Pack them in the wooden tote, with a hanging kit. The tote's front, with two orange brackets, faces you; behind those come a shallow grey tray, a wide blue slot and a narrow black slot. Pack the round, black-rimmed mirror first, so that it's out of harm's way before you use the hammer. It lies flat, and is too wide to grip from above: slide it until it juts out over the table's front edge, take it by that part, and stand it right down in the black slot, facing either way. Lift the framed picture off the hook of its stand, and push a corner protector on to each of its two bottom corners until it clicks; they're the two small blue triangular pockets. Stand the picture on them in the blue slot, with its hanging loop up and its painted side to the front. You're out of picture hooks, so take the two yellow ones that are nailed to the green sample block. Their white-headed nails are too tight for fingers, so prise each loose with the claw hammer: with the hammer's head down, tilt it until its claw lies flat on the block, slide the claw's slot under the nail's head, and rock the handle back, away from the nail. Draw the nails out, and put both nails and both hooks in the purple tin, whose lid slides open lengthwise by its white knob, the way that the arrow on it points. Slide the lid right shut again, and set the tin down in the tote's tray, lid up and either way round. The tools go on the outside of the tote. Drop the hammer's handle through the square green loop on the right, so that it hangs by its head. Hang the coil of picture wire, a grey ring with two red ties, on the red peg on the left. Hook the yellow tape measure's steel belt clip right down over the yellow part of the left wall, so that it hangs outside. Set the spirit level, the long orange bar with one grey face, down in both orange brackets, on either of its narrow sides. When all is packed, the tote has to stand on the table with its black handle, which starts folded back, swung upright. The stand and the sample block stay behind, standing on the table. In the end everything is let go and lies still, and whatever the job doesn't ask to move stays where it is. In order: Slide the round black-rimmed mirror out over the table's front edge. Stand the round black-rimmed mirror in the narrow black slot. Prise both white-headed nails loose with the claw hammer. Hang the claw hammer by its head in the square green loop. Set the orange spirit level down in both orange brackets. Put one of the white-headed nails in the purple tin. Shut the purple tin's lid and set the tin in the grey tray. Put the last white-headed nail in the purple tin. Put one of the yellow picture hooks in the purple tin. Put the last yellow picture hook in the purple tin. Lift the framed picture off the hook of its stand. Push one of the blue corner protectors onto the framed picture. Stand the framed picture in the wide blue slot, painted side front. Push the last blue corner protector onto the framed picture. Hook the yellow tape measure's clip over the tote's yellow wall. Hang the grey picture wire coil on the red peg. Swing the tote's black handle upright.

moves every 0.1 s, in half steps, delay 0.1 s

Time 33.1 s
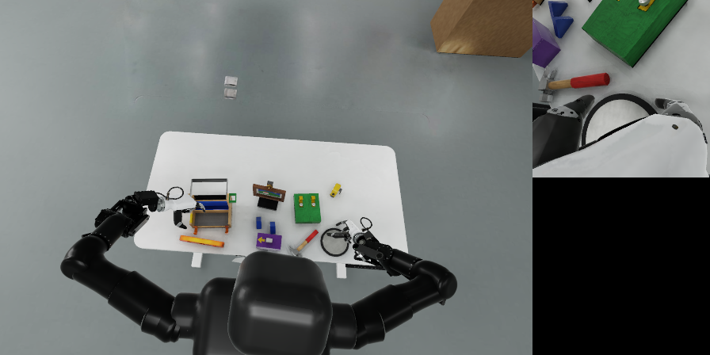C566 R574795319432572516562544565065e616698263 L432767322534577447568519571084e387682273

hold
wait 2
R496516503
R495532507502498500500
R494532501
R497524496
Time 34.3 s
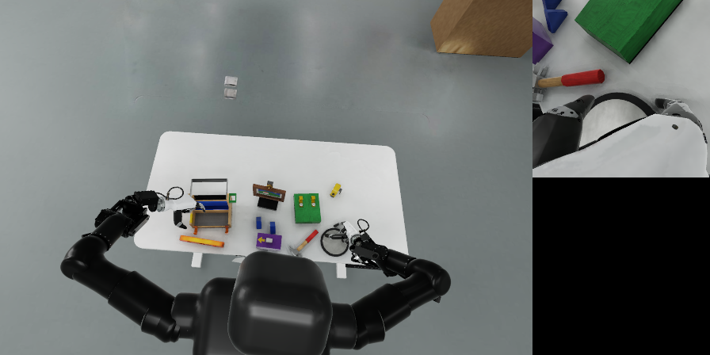C566 R573800318432572516562543566065e615701264 L432767322534577447568519571084e387682273

R498502446
R499504441
R499502441
R499502452
R498502460e510504472
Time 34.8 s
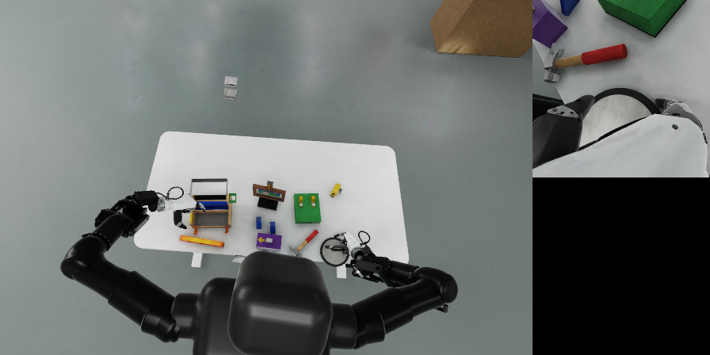C566 R572800306432572516562543566065e617700259 L432767322534577447568519571084e387682273

R501502478e507506479
R504504487
R502498502
R501494508
R501494508
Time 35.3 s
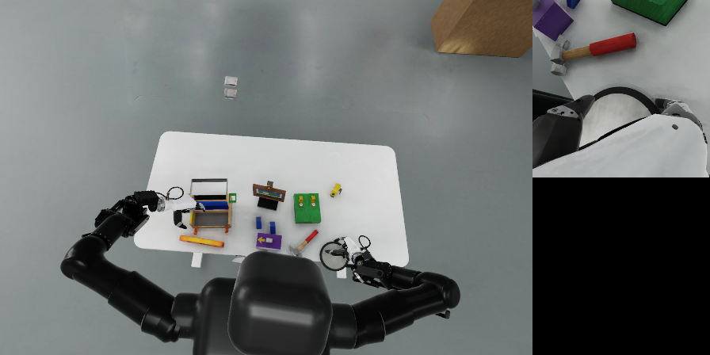C566 R572800303432572516562544566065e618701256 L432767322534577447568519571084e387682273

R501496506
hold
hold
R503482504
R503466508500502500500
R508452503493518505500
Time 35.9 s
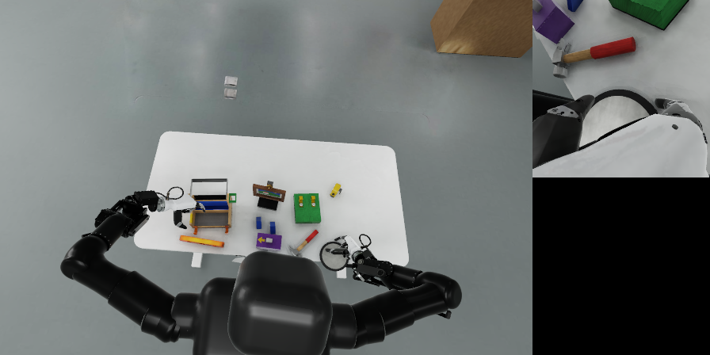C566 R572798304432572516562544565065e619698256 L432767322534577447568519571084e387682273

R511446494483532509500
R525442478481542511493
R537440466484550513493
R551458448484554516491
R551474438489554520494
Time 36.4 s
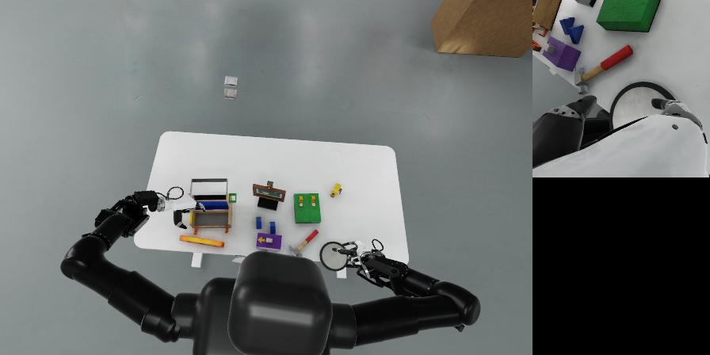C566 R577784299433568529574559533057e621688247 L432767322534577447568519571084e387682273

R547504424492552525492
R541526419496550529493
R528552419497548533491
R513566423502544538494
R495574436504536544500
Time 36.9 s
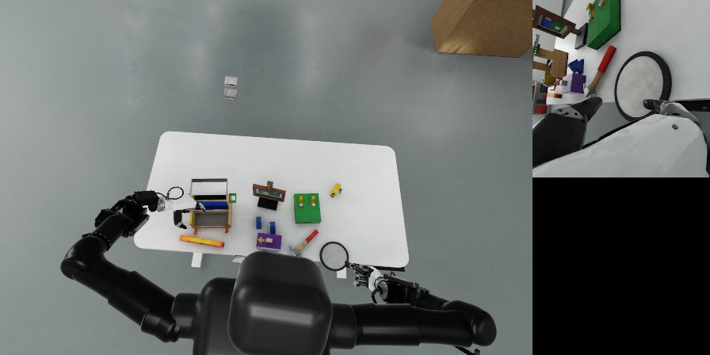C566 R586788284435549558560580500042e621684238 L432767322534577447568519571084e387682273

R484578446505530548500
R471566470505522550500
R467558481506518552500
R472538500509512545500
R473524506506508540500
